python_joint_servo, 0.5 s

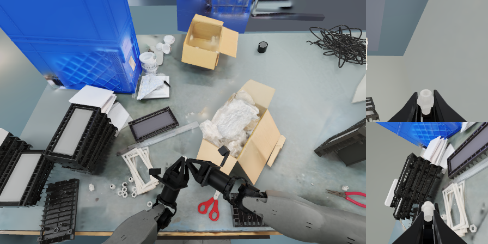R joints -16 -50 70 121 -94 12 -7, 376 44 222, 58 79 -20, 30 -44 -85, 11. L joints -13 35 -44 -102 122 -8 56, 384 66 214, 79 -37 49, -32 43 84, 18. Torso joints -102. Base. Head 0 58. Camera 160 62 819, 53 1 -85, 2 -100 0
right.servo_j([-0.288, -0.881, 1.226, 2.111, -1.634, 0.217, -0.121])
right.gripper.move(0.011)
left.servo_j([-0.229, 0.616, -0.767, -1.773, 2.136, -0.134, 0.971])
left.gripper.move(0.018)
torso.move(-0.102)
base.move(0.000, 0.000, 0.000)
head.move(0.000, 1.016)

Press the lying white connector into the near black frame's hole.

right.servo_j([-0.288, -0.881, 1.226, 2.114, -1.634, 0.218, -0.119])
right.gripper.move(0.005)
left.servo_j([-0.237, 0.616, -0.767, -1.773, 2.133, -0.132, 0.978])
left.gripper.move(0.034)
